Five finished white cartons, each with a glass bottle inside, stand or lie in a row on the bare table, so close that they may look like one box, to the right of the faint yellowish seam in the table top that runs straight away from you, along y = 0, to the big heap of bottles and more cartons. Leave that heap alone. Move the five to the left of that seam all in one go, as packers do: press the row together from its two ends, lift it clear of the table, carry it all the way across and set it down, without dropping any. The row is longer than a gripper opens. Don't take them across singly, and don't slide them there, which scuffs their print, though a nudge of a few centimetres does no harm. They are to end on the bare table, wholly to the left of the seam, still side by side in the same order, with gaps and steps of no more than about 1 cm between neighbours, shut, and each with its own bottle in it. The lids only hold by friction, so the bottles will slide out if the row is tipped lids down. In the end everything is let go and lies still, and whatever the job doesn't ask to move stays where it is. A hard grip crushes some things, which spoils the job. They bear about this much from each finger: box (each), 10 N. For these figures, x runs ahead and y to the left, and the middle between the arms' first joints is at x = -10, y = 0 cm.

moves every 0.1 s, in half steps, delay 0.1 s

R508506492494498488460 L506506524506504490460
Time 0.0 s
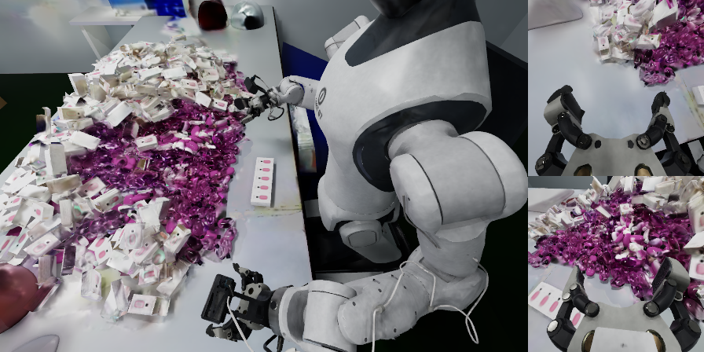C552 R473639441407526473472502596121e605624433 L476637273421558521524498597120e598625280

R518510486488494476460 L511510548512506480460
R530516477483488462460 L516514584521512470460
R541524471479486452477 L522520608527516461476
R545526465477486448488 L523524625529518457488e453498443
R547530463475486445500 L523526629529516457500e449496439
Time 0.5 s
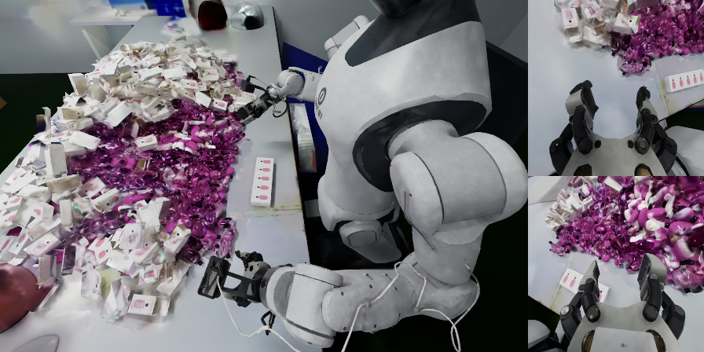C552 R479644435422548460470527591068e604622442 L481641291441571537528474593069e592626276

R547532465475484447500 L529538629527518457500
R545534467477484450500 L527538631527518459500
R543536469479486452500 L527538629527516461500e442508489
R541538467479488454500 L525538631527514463500e446506489
R539542469481490458500e467470561 L529550623521514464500
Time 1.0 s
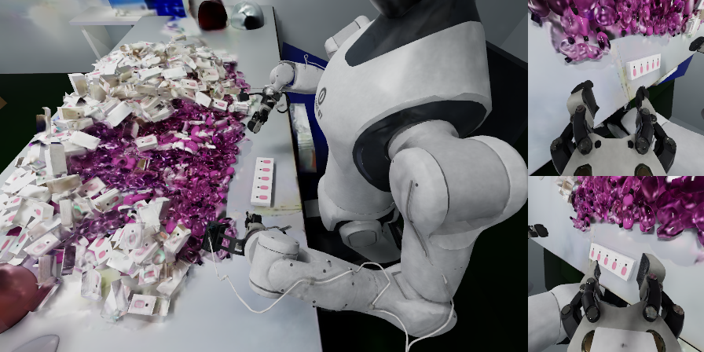C552 R491653426456566439479559578066e597618457 L488651323475575562523442579067e579627270

R539542469481490460500e467462565 L529550625521514466500
R541546475487490466500 L526546617519510472500e460512521
R536544477489490472500 L522544604516508478500e464506511
R526532481490494480506e479478530 L520542578508508484505
R518526486494498486506e483472534 L517534566506506488505
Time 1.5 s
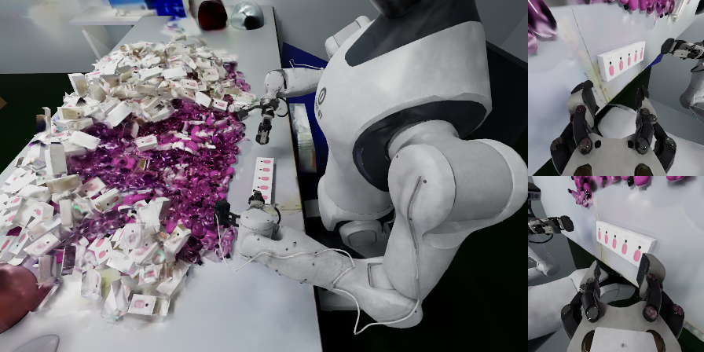C552 R499663419481565426493574567067e591613467 L494662351499567574513427567068e569630274

R518524492498498492500 L509522546504502494500e480498496
R514518492 L507516532e480494480
R506508496e496488510 L506512510
R504504498e496488512 L504504506
R504502502
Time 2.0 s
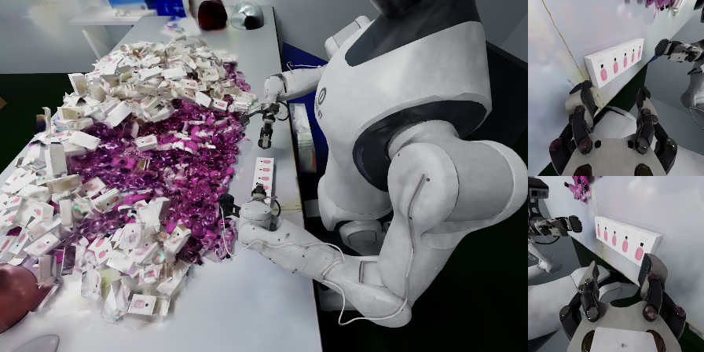C552 R502666417484564425496575566071e589610471 L497667360503565576511424564071e566630274

hold
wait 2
R502512504 L500508506
R504520506 L502518512
R504534508 L504530520
R502540508e488502504 L506538524e488498498
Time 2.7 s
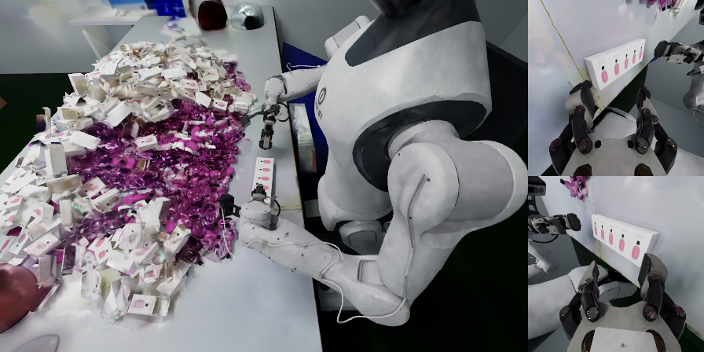C552 R503669418485565425495575566071e589609472 L496669361502565576511425565071e565630275

R500546504e486504502 L506544518e486498496
R500546500 L506550508
R498538492 L504542510
R496528486 L504532516
R494514484 L502516516
